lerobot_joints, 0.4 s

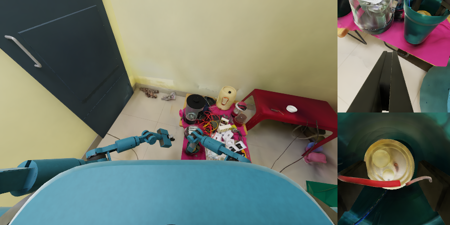R joints 126 -105 36 22 25 -58 -14, 419 -207 90, -1 0 -100, -79 61 1, 57. L joints -107 -99 153 -48 -38 26 36, 457 -32 176, 19 -64 -74, -96 -27 -1, 0. Torso joints 137. Base. Camera 64 2 1095, 60 0 -80, 0 -100 0
{"right_j1.pos": 125.8, "right_j2.pos": -104.5, "right_j3.pos": 35.5, "right_j4.pos": 21.8, "right_j5.pos": 25.4, "right_j6.pos": -57.7, "right_j7.pos": -14.1, "right_grip.pos": 79, "left_j1.pos": -107.5, "left_j2.pos": -99.1, "left_j3.pos": 153.5, "left_j4.pos": -48.1, "left_j5.pos": -37.9, "left_j6.pos": 26.0, "left_j7.pos": 35.5, "left_grip.pos": 0, "t1.pos": 137.4, "forward.pos": 0.0, "left.pos": 0.0, "turn_left.pos": 0.0}

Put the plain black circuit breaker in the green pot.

{"right_j1.pos": 125.3, "right_j2.pos": -103.0, "right_j3.pos": 35.8, "right_j4.pos": 27.0, "right_j5.pos": 24.4, "right_j6.pos": -61.1, "right_j7.pos": -12.8, "right_grip.pos": 78, "left_j1.pos": -107.5, "left_j2.pos": -99.1, "left_j3.pos": 153.5, "left_j4.pos": -48.1, "left_j5.pos": -37.9, "left_j6.pos": 26.0, "left_j7.pos": 35.5, "left_grip.pos": 0, "t1.pos": 137.4, "forward.pos": 0.0, "left.pos": 0.0, "turn_left.pos": 0.0}
